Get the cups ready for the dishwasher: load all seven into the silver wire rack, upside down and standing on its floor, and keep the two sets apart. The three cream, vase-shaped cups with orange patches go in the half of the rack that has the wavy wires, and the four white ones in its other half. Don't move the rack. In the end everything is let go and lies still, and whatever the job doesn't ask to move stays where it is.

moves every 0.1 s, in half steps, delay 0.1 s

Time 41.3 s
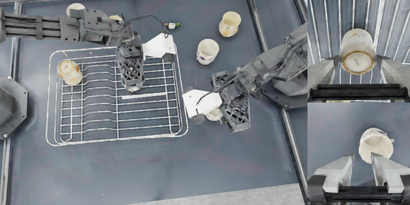C571 R543673302499600499473501596027 L480678333498600500515500401061

R512508503
R512508503
R510508503
R506504500
R504502500
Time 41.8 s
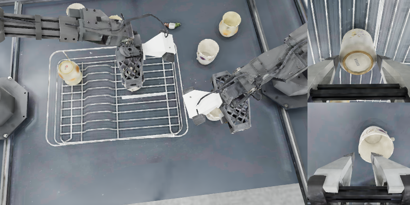C571 R544674302500600500473500596027 L480678333499600500515500401061

hold
hold
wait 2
R500516496 L500506498
R500532494500502500500 L502512496498500498490
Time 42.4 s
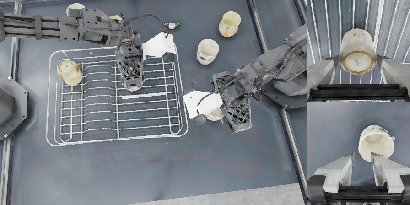C571 R545675302501600500472500596027 L480678333499600500515500401061

R501542492 L502514496
R500544494 L500516496
R498538498 L498516498
R500532500 L496518498
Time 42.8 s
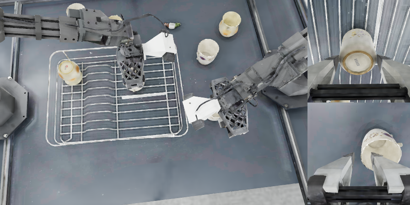C571 R545682301501600500473500596027 L482678333501600500515500401061

R498522500 L494518496
R498516500 L492518495
R500508502 L494516496
L494514498
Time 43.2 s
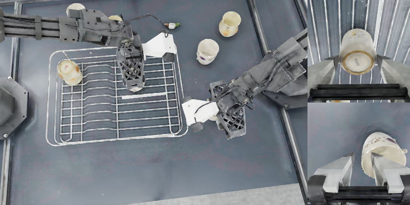C571 R545685301501600500473501596027 L482679333501600500515500401061

L494514498
L494514498
L496514498
L498512498
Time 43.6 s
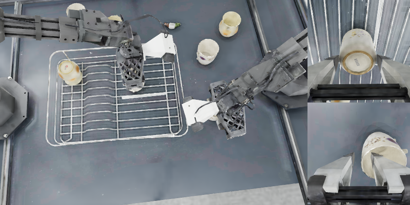C571 R545686301501600500473501596027 L481679333501600500515500401061

R498500500500502500474 L498508498500500500514
R498500500500502500474 L498506498
R498500500500502500487
hold
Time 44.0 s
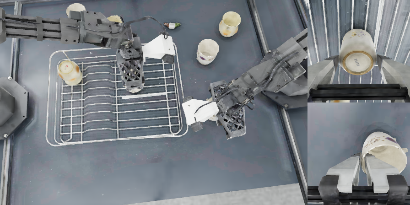C571 R545686301501600500474500596004 L481680333501600500515500401062

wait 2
R498478500 L500478500
R498458500 L498456500
R494428500 L502434500503500488500
R488408497 L508416501506500474500
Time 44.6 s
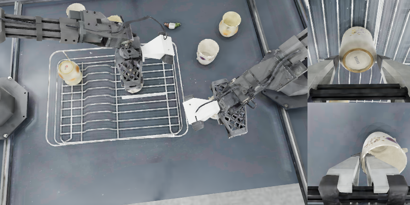C571 R546681302502600501474500597004 L480677333500600500515500401062

R484398499491500517497 L508416501509500461500
R482396499484500529497 L504428500510498457500
R478402502477500538497 L502436500510498453500
R478410504477500540497 L502440500510498453500
